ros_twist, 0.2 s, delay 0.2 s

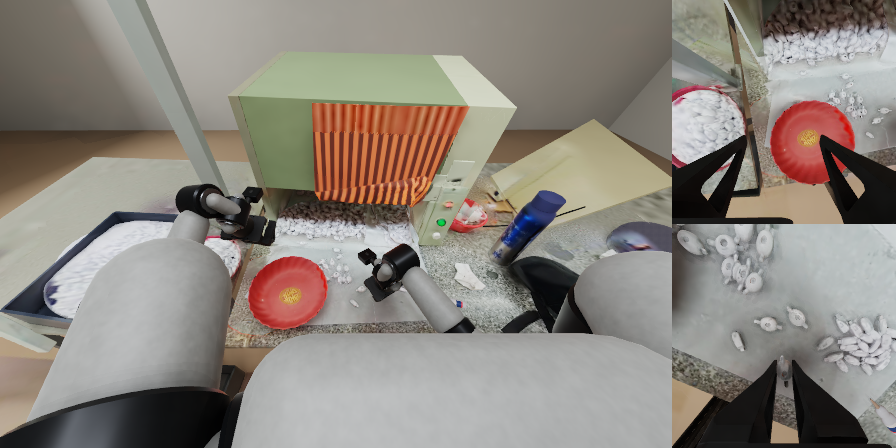R 399 -70 51, 19 10 -98, 52 -86 2, 18. L 481 280 217, 42 -7 -90, -17 -99 0, 89. Base. Camera 64 58 698, 70 0 -72, 0 -100 0

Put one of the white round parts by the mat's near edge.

right_twist: {linear: {x: -0.110, y: -0.006, z: -0.045}, angular: {x: 0.01, y: 0.06, z: 0.43}}
right_gripper: {position: 0.012}
left_twist: {linear: {x: 0.000, y: 0.000, z: 0.000}, angular: {x: 0.00, y: 0.00, z: 0.00}}
left_gripper: {position: 0.090}
cmd_vel: {linear: {x: 0.000, y: 0.000}, angular: {z: 0.00}}
